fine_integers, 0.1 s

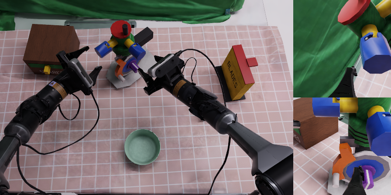R 399 -16 199, 69 62 -38, 68 -74 2, 62. L 405 158 221, 81 -53 -25, -52 -47 -71, 61. Camera 10 -3 912, 37 -1 -93, 1 -100 1
39923,-1577,19886,-21668,-8633,-14602,6194,40491,15762,22129,-18122,15271,-18237,6111

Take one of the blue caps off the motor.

40296,-1112,22654,-21283,-8265,-14996,6217,40488,15763,22135,-18120,15271,-18238,6232
